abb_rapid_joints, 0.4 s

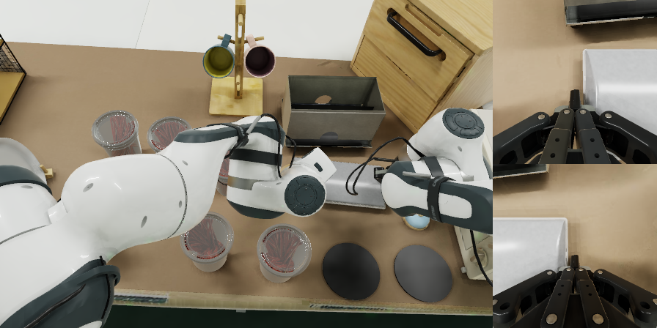R joints 19 -8 -19 -151 -7 153 11, 470 -375 34, 18 -2 -98, -7 -100 0, 0. L joints -61 23 8 -113 51 152 -90, 483 -116 33, 58 -4 -81, -7 -100 0, 0. Camera 2 6 857, 53 -1 -85, 3 -100 4
T_ROB_R: MoveAbsJ [18.8,-7.7,-19.2,-150.7,-7.2,152.8,11.0], vmax, fine, tool0;
T_ROB_R: g_MoveTo 0.2;
T_ROB_L: MoveAbsJ [-61.3,22.9,8.0,-113.1,51.0,151.6,-89.8], vmax, fine, tool0;
T_ROB_L: g_MoveTo 0.0;

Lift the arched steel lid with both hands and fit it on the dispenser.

T_ROB_R: MoveAbsJ [20.4,-16.9,-16.8,-143.9,-6.5,137.1,13.1], vmax, fine, tool0;
T_ROB_R: g_MoveTo 0.0;
T_ROB_L: MoveAbsJ [-59.9,16.7,4.3,-108.2,40.8,144.4,-77.7], vmax, fine, tool0;
T_ROB_L: g_MoveTo 0.3;
